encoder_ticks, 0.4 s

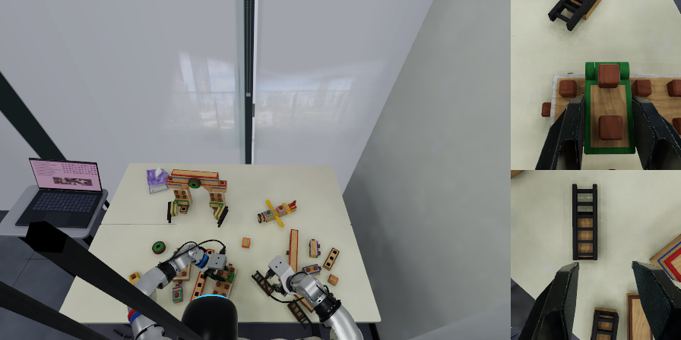R joints -26 -84 5 -30 80 71 13, 237 -181 102, 36 32 -88, 67 -74 0, 41. L joints -79 47 -80 21 -42 3 -64, 281 12 56, -21 -68 -71, -96 29 0, 31. Camera -62 -68 1000, 68 -4 -73, -3 -100 2
1749,1091,2107,1709,2958,2855,2192,41,1154,2588,1140,2285,1565,2082,1324,31

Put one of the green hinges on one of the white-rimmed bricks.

1723,1154,2142,1702,2993,2876,2098,48,1153,2589,1140,2286,1564,2079,1324,0
